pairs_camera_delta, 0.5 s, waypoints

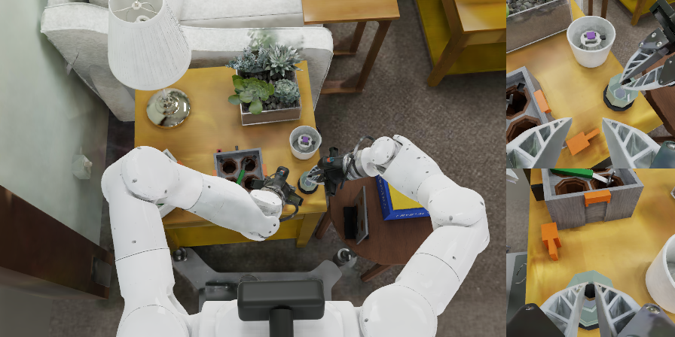R 180 27 1432, -63 20 75, 12 -93 35, 12. L 83 47 1348, 24 -22 95, 92 36 -15, 30. Camera 1423, -1 -35 -94

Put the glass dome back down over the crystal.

R: position x=+0 y=+0 z=+0 rotation rx=-0.3 ry=+0.1 rz=+0.1 grip=+20 | L: position x=+0 y=+0 z=+0 rotation rx=-0.1 ry=+0.0 rz=+0.0 grip=+1
